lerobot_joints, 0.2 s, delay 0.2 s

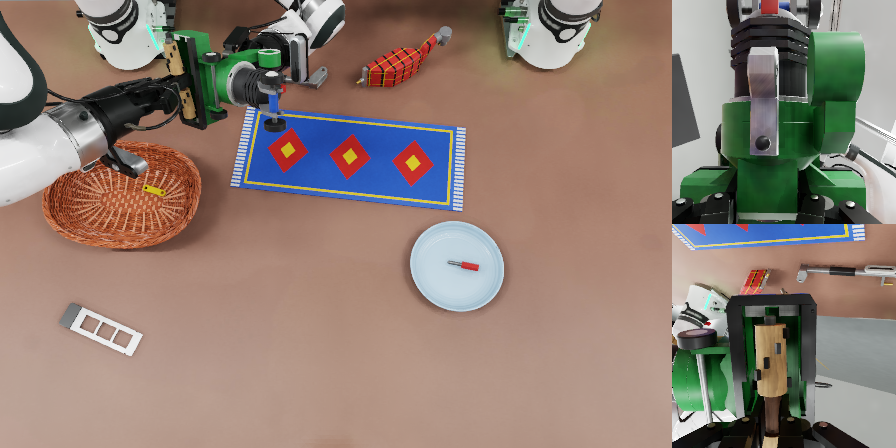R joints -27 12 38 -113 42 75 24, 344 -256 352, -73 55 -40, -45 -83 -33, 13. L joints -81 47 -1 -99 137 80 132, 317 -196 323, 75 -37 55, -60 -1 80, 41. Camera 844 27 1039, -33 -2 -94, -2 100 -2
{"right_j1.pos": -26.6, "right_j2.pos": 11.7, "right_j3.pos": 37.9, "right_j4.pos": -113.4, "right_j5.pos": 42.1, "right_j6.pos": 74.9, "right_j7.pos": 23.6, "right_grip.pos": 15, "left_j1.pos": -80.8, "left_j2.pos": 47.0, "left_j3.pos": -0.9, "left_j4.pos": -99.1, "left_j5.pos": 136.7, "left_j6.pos": 79.7, "left_j7.pos": 132.0, "left_grip.pos": 45}

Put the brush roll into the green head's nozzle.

{"right_j1.pos": -26.5, "right_j2.pos": 10.5, "right_j3.pos": 38.1, "right_j4.pos": -116.0, "right_j5.pos": 42.8, "right_j6.pos": 77.9, "right_j7.pos": 22.9, "right_grip.pos": 0, "left_j1.pos": -80.8, "left_j2.pos": 47.0, "left_j3.pos": -0.9, "left_j4.pos": -99.1, "left_j5.pos": 136.7, "left_j6.pos": 79.7, "left_j7.pos": 132.0, "left_grip.pos": 1}
